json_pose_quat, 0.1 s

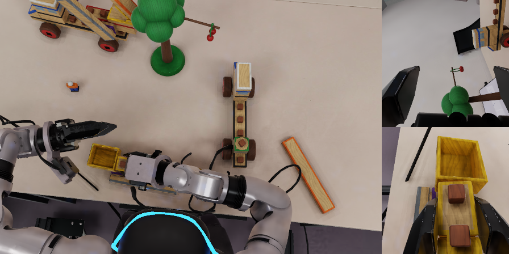R 212 129 60, 18 85 -49, 98 -11 18, 31. L 257 151 197, 26 -97 0, 24 6 -97, 79. Camera 75 -31 917, 27 2 -96, 9 -100 0
{"right": {"position": [0.212, 0.129, 0.060], "rotation": [0.275, -0.612, -0.609, -0.422], "gripper": 0.031}, "left": {"position": [0.257, 0.151, 0.197], "rotation": [0.180, -0.004, 0.707, -0.684], "gripper": 0.079}}

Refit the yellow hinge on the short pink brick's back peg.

{"right": {"position": [0.217, 0.125, 0.056], "rotation": [0.268, -0.621, -0.610, -0.413], "gripper": 0.000}, "left": {"rotation": [0.179, -0.004, 0.707, -0.684], "gripper": 0.080}}
